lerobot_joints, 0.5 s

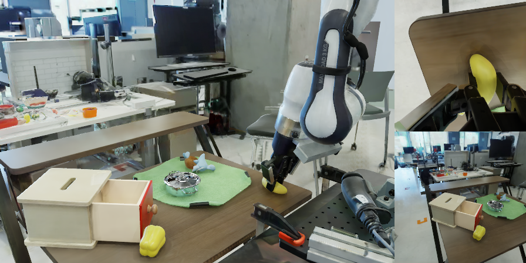R joints -14 44 -6 -134 -28 195 17, 497 -117 21, 24 -2 -97, 10 99 0, 28. Camera -2 617 448, 71 -64 -30, -67 -74 0
{"j1.pos": -13.9, "j2.pos": 43.9, "j3.pos": -5.6, "j4.pos": -134.4, "j5.pos": -28.2, "j6.pos": 194.6, "j7.pos": 16.6, "grip.pos": 32}

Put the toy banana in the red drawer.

{"j1.pos": -15.7, "j2.pos": 34.9, "j3.pos": -2.9, "j4.pos": -138.8, "j5.pos": -29.2, "j6.pos": 189.4, "j7.pos": 17.6, "grip.pos": 0}
